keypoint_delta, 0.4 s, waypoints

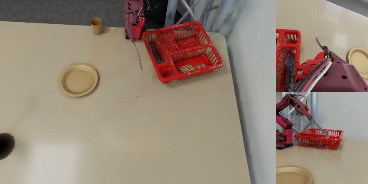R -4 565 512, 0 64 -77, -96 -22 -18, 3. Camera 740, 0 89 45, 100 0 0

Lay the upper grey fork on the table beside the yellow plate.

R487527490475484487482496500
